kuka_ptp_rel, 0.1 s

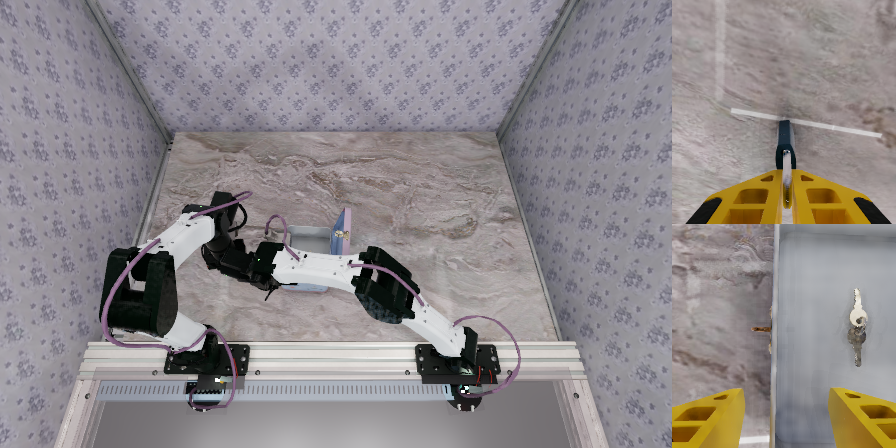R joints 73 135 115 -64 30 73, 221 129 59, 50 -6 -86, -4 -100 5, 44. L joints -8 87 50 -53 1 -19, 234 269 42, -1 0 -100, 19 -98 0, 4. Camera -164 -8 945, 50 0 -86, 0 -100 0

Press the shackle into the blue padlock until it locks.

R: PTP_REL {A1 0.87, A2 -3.51, A3 -4.48, A4 2.77, A5 1.18, A6 -2.56}
R: GRIP(44.6)
L: GRIP(0.0)
